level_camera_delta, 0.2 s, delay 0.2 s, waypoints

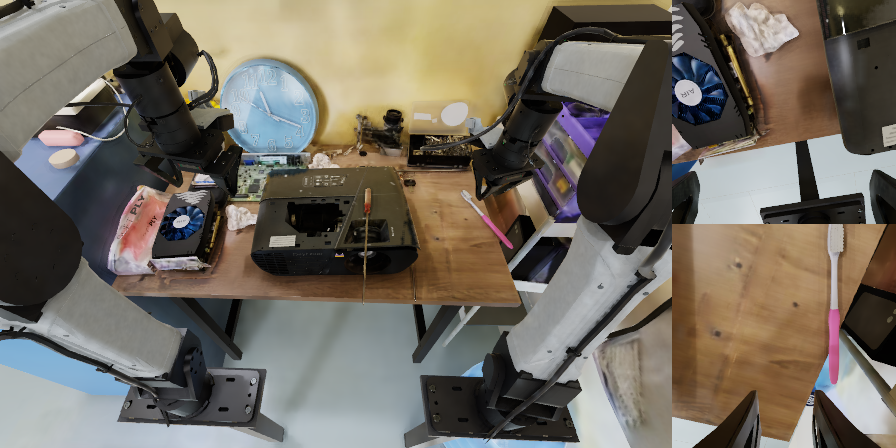R 287 426 419, -2 100 6, 96 0 27, 32. L -225 340 363, 0 100 5, 97 1 -24, 98. Camera 548, -2 78 63, 100 2 0

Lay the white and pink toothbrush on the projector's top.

R536514517509495495499 L501501500500500500501
